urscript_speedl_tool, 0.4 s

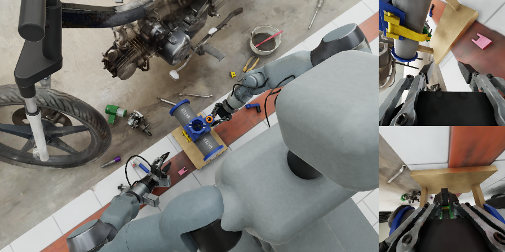R 84 1309 340, -59 68 -43, 57 -2 -82, 16. L -90 1311 192, 49 51 71, 8 78 -62, 59. Camera 1376, 0 97 25, 100 0 0

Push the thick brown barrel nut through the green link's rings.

speedl(in_tool([-0.007, 0.000, -0.042, -0.01, 0.28, 0.00]), a=5) # right
rq_move(255) # right
speedl(in_tool([-0.038, 0.085, -0.128, -0.40, -0.79, -1.13]), a=5) # left
rq_move(105) # left
